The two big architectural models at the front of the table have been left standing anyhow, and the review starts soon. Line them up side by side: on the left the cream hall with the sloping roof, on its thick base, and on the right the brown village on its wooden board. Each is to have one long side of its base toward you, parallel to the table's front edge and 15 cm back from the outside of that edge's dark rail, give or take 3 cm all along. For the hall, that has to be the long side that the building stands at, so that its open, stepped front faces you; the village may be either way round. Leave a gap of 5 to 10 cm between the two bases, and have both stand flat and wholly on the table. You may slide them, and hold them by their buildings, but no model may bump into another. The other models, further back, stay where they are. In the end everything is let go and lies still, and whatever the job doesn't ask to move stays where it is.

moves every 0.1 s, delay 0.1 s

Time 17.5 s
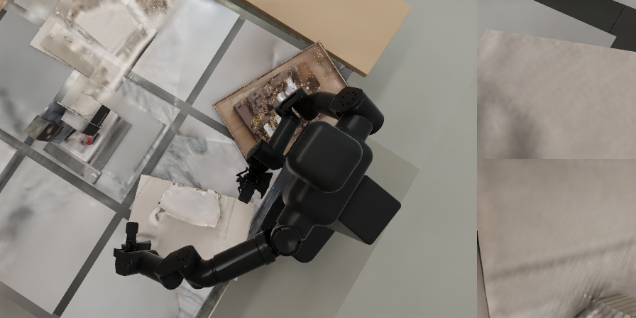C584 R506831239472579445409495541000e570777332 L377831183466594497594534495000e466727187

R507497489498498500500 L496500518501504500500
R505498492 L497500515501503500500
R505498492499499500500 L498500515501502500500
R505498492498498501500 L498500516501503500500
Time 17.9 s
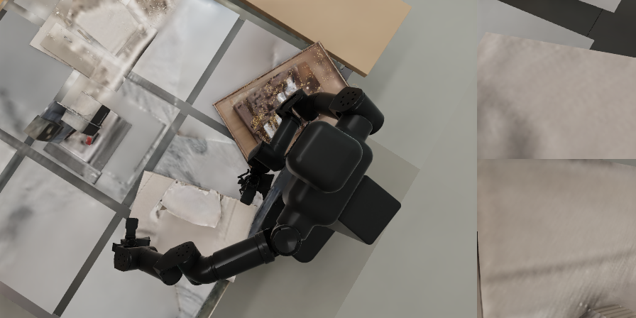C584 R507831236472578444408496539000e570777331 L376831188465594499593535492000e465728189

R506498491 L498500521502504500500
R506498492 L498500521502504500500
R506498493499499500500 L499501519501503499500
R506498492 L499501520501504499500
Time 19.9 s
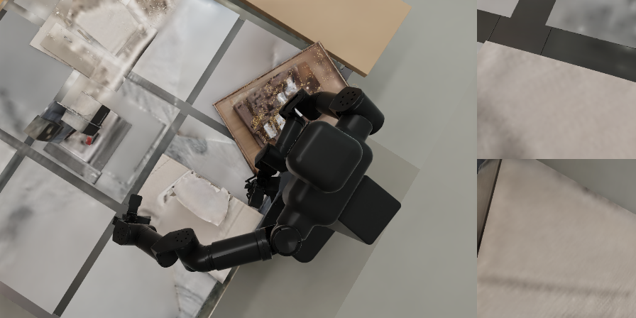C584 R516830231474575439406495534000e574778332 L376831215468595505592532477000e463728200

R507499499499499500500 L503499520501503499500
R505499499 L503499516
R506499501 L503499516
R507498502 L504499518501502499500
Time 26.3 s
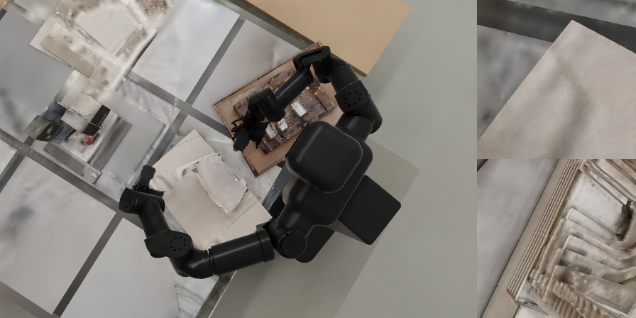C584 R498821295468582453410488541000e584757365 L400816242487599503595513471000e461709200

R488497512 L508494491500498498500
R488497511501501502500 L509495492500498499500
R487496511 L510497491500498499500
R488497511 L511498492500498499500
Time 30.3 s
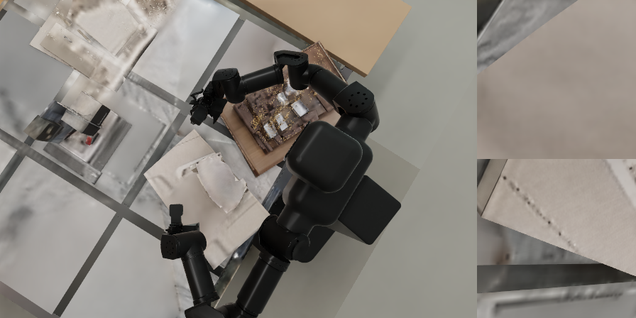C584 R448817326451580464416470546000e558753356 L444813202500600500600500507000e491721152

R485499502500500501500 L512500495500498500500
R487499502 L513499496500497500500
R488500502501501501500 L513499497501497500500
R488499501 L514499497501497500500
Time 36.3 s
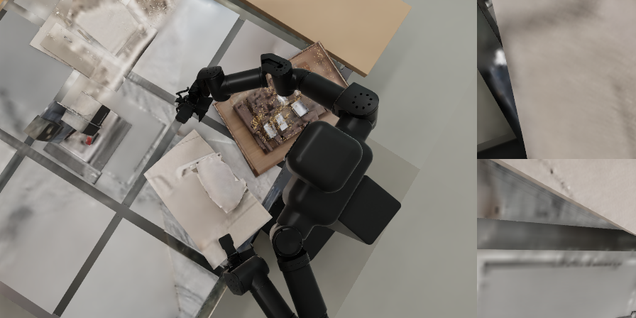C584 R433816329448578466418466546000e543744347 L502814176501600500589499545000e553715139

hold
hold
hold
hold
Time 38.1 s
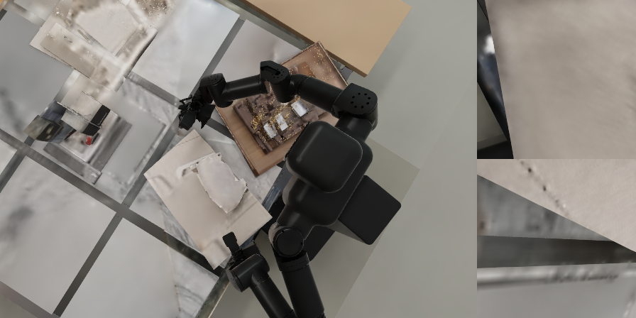C584 R434825322446576463419465546000e542749342 L506826177500600499587501549000e552720139

R504513494 L500512503
R506511493 L497510504
R508509491 L494510507
R506507492 L495507505
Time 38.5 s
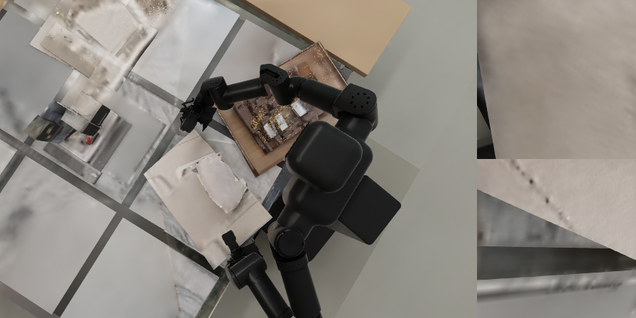C584 R435829321446576463419465546000e542751340 L505830178500600500587500549000e550724139

R508504493499499499500 L493503503
R510502493 L490501502
R513501493499499498500 L486501499500501500500
R514501493500498497500 L484500496e484496497
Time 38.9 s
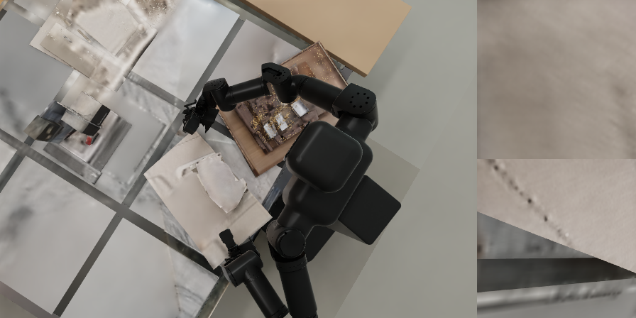C584 R438830319447576463418466546000e545752343 L503832179501600500587499549000e546727139

R513501493500498497500 L483500495500502502500e485495497
R513501491499498497500 L483500494
R513501490499498497500 L485500494500502501500
R513501489499498497500 L484499494
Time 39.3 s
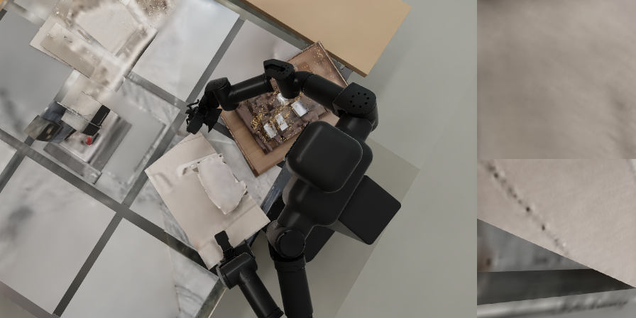C584 R442830319450578464417468546000e548752347 L497832176501600500588499548000e541725138

R514501489499497497500 L484499494500502501500
R514501489499497497500 L484499495
R510501490499498498500 L488499498
R510501489499498498500 L488499498501502501500
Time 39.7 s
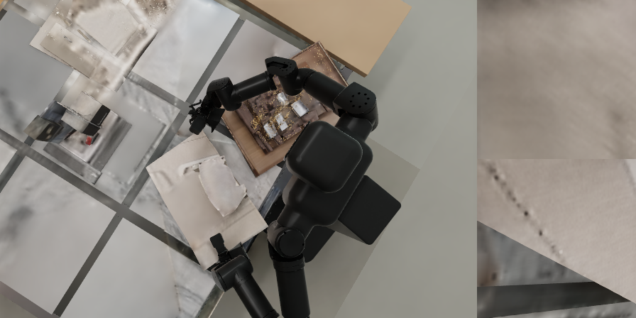C584 R446830319453580463416471545000e551752350 L492832174501600499589500546000e538724138

R512501488499498497500 L486499496501503501500
R514501487499498497500 L484499495
R514501486499497497500 L484500495500502501500
R514501487499497497500 L484500495
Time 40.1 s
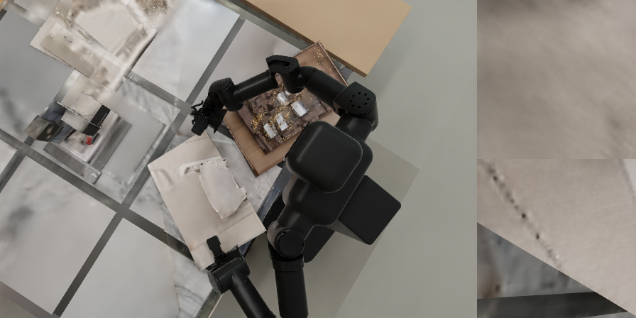C584 R450831318455582464415473544000e552751352 L488832171501600499590500544000e535723138

R514501487499497497500 L484499495501502500500
R514500487499498497500 L484499496501503500500
R514500486499498497500 L484499495
R513500486499497497500 L485499495
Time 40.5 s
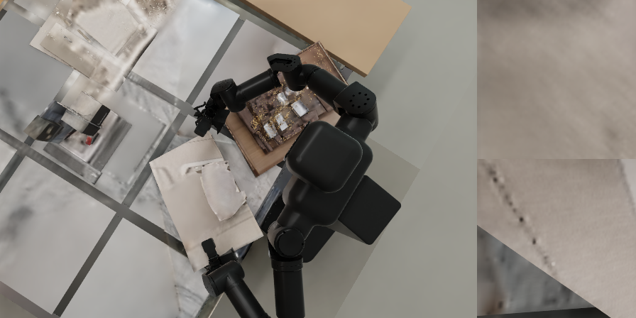C584 R455831317458583464413476543000e554751354 L482832168501600499591499542000e532722137

R513500485499497497500 L485499495501502501500
R513500486499498497500 L484499495501503501500
R514500485498498497500 L484499495
R514500485498497497500 L484500495500502501500
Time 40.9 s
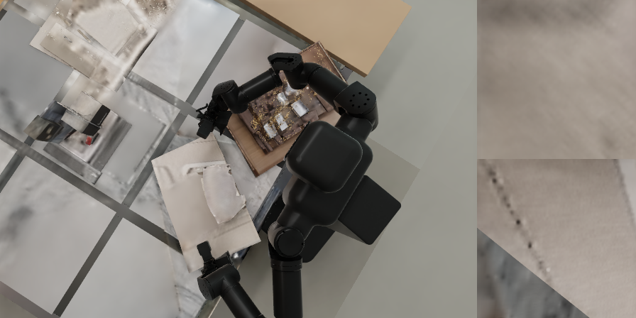C584 R459831315462585464412479542000e556751356 L477832165501600500592499540000e529721138

R514500486499497497500 L484500495
R511500487499498498500 L489499497
R511500486 L488499497500502501500
R512500486499498498500 L486499497
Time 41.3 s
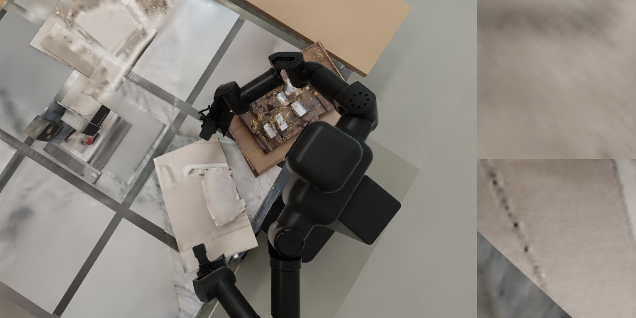C584 R462831313464586463411481541000e557751357 L473832163500600499592500538000e526721138

R514501484499498497500 L485499496501502500500
R514500484499498498500 L485499496
R514500483498497498500 L484499495500502501500
R514501483498497498500 L484499495500503501500
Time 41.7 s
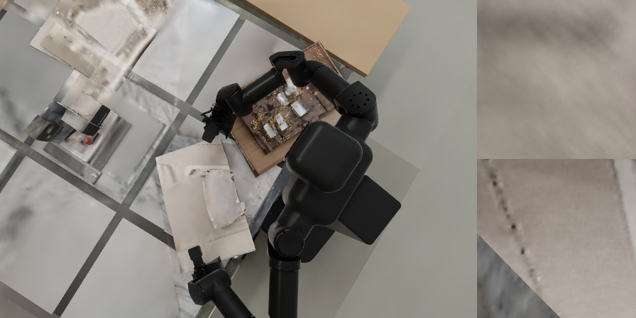C584 R466831310466587463410482541000e558751358 L467832160501600500593499536000e523720138

R514501484499498498500 L485500496
R511501486 L489500497
R511501485 L489499497501501500500
R512501485 L486499497501502500500
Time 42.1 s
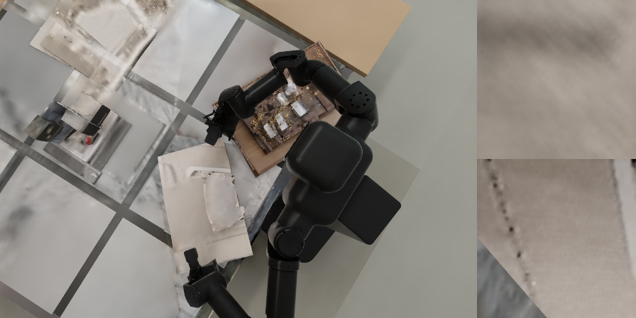C584 R469831308468587463410483540000e560751359 L463832158501600500594499534000e520720139

R514501483498498498500 L483499496
R514501483498498498500 L484499496500502501500
R513500484499498498500 L486499497
R512501484499498498500 L487499497
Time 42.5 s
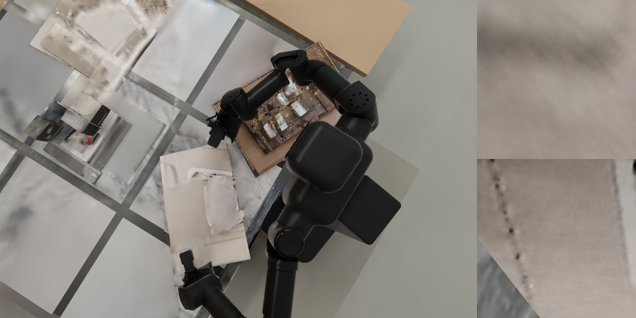C584 R473831305469588463410484540000e561751359 L458832155501600499595499532000e517720139

R511500485e505507497 L488499498501502501500
R510500486e505507498 L490499499
R509500486498498499500 L491499499
R507499487 L491499500
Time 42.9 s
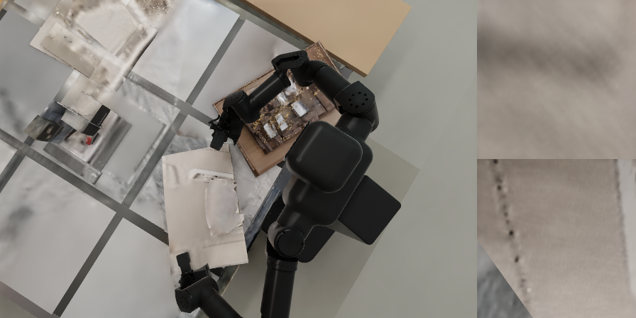C584 R476831303470588463409485539000e562753359 L454832154500600500595500531000e515720140

R507500487 L492500500500501500500
R508500487 L493500501
R508500487 L493500501
R508500488 L494499501501501500500
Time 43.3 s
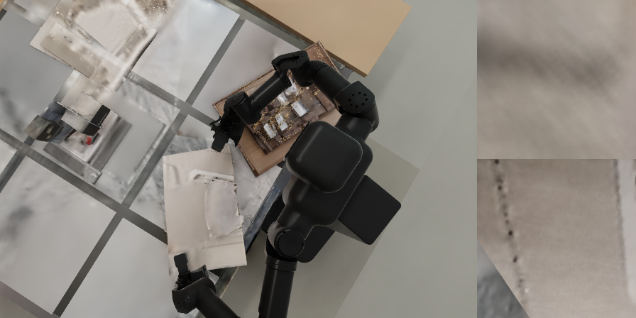C584 R477831301470588463409485539000e562753359 L451832153500600499595500530000e513720141

R507500488 L494499501
R508500488 L494500501
R508501488 L494500501501501501500
R507501488 L495500501
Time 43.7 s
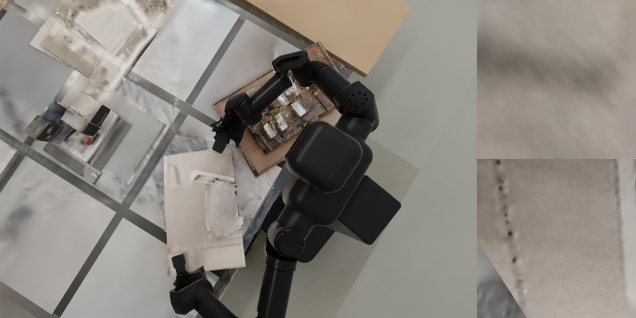C584 R478831300470588463409485539000e563753359 L449832152500600499596500530000e512721141

R507500488 L495499501
R507500488498498498500 L495499501500501500500
R507500488498498498500 L494500501
R507500488 L494500502
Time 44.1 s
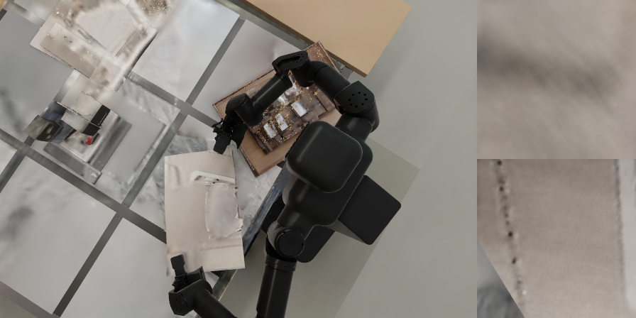C584 R479831299471588463409486539000e563754359 L448832151500600499596500529000e511721141

R507500487 L494500501501501500500
R506500488 L496499502
R505500489 L498499502
R504500490 L499500503
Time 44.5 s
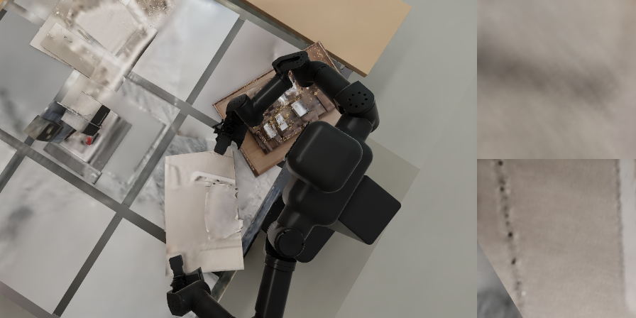C584 R480831298471588463409486539000e563754359 L446832151500600499596500528000e510721142

R504500490 L499500503
R504499491 L499499503
R503499493 L499499504
R502499493 L499500504
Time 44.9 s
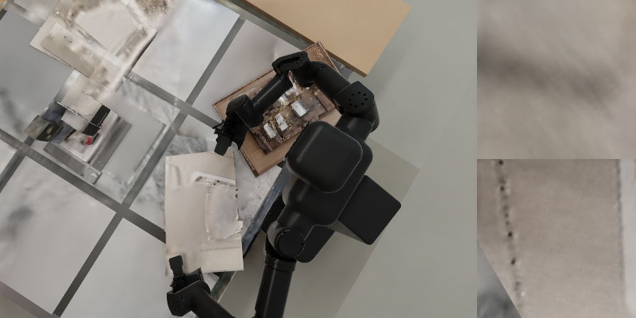C584 R481831297472588463409487538000e563754359 L446832150500600499596500528000e510721142

R502499493 L499500504
R502499493 L499500505
R502499494 L500500504
R502499494 L500500504
R502499493 L500500504
R502499494 L500500504
R502499494 L500500504
R502499493 L500500504
R502499493 L500500504
R505499489 L495500502
R508499485 L490500500
R511499481 L487499498501502500500
R511498480 L487500497
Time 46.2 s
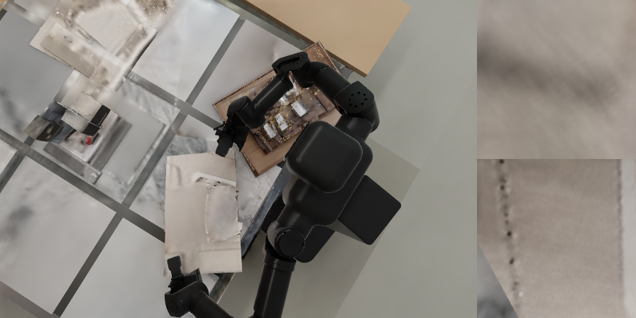C584 R482831295472588463409487538000e564755359 L444832150500600499596500528000e508721143

R510498479499498499500 L486500496
R509498480 L486500497
R507498484 L490500498
R507498484 L490500499500501500500
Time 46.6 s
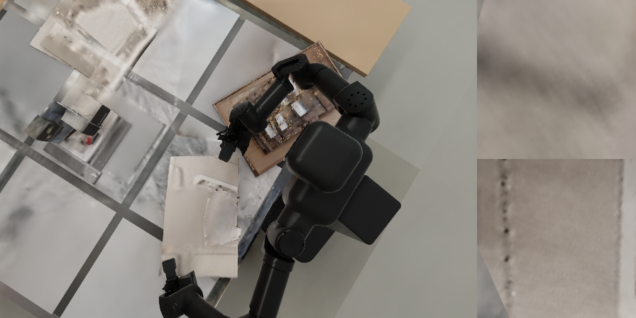C584 R486831290473589463408488538000e563756357 L439832147500600500596500527000e504721144

R508498483 L489500498500502501500
R509498480498498500500 L486500497
R509498480498498500500 L487500497499501501500
R508497481 L486500497
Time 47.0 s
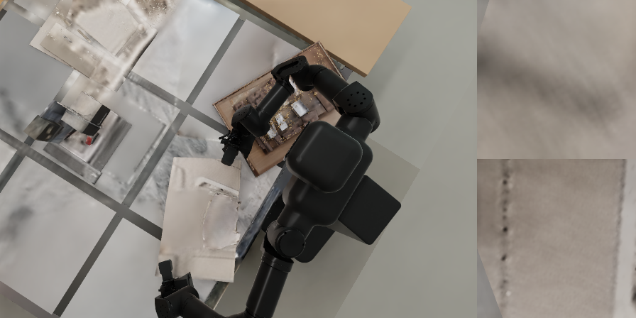C584 R489832286473589462408488537000e564757356 L434832146499600499597501525000e500721146

R508497481 L486500497500501501500
R506497483499498500500 L489500497
R505498483 L489500497499501502500
R505498483 L487500498499501503500
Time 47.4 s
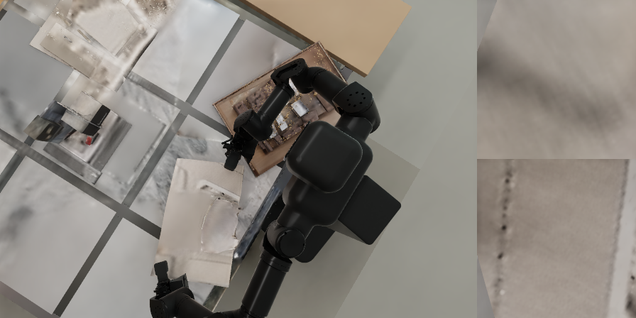C584 R492831281474589462408489536000e563759354 L429832144497600498597503524000e496721148

R506498482 L486500498499501503500
R507497481498498500500 L487500498499501502500
R506497481 L487500497498501502500
R505497482e503509491 L486500497498501503500
